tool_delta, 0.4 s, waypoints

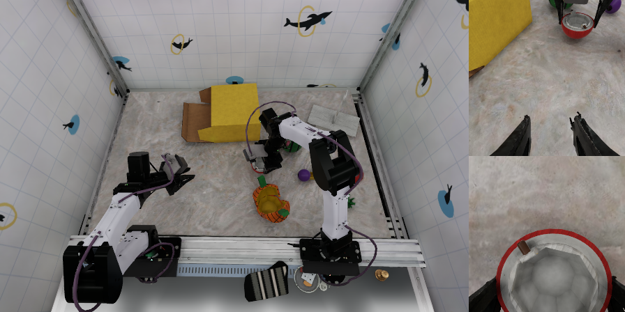R 83 903 486, -29 95 -11, -31 2 95, 78. L -186 815 402, 74 50 45, 52 -1 -85, 32. Camera 946, -3 87 50, 100 3 0

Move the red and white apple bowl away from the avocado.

R505506506499504496495 L500500500500500500500
